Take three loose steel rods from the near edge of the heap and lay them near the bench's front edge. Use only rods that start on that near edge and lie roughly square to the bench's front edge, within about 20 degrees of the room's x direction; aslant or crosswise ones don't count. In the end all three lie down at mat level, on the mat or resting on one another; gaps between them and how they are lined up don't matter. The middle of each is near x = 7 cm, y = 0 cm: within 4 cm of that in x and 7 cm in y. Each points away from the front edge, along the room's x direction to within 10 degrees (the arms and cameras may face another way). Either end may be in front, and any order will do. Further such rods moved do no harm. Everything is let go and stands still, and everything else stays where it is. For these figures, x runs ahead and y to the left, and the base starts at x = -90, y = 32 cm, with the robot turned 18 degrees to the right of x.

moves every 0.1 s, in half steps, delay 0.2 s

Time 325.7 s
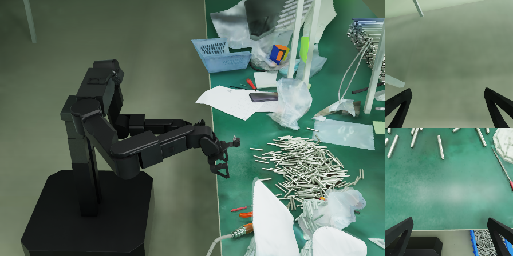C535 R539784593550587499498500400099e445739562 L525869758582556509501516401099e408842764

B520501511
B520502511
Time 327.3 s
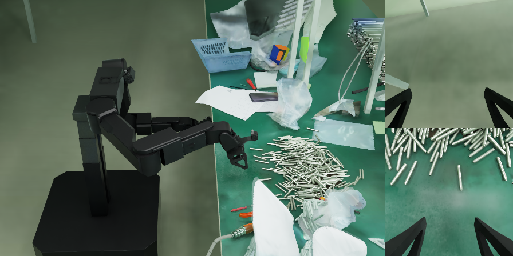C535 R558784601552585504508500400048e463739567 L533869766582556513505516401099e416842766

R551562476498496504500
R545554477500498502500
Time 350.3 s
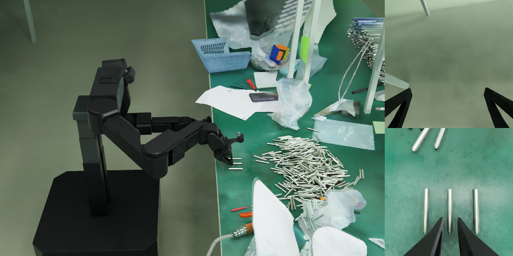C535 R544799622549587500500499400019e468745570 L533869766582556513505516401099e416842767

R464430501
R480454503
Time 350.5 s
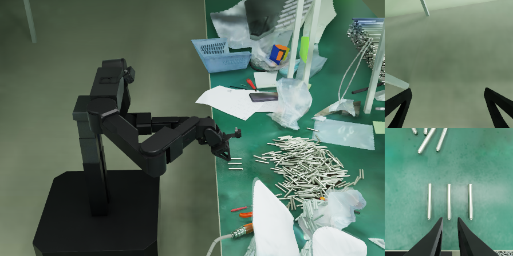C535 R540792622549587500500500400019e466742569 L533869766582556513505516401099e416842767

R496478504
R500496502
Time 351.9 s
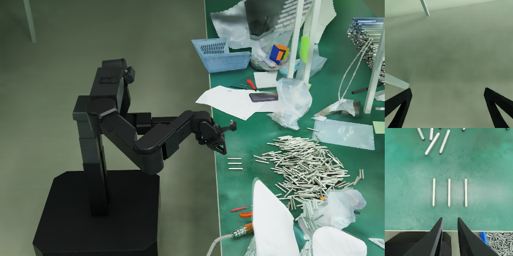C535 R537786622550586500500500400019e464739568 L533869766582556513505516401099e416842767

done
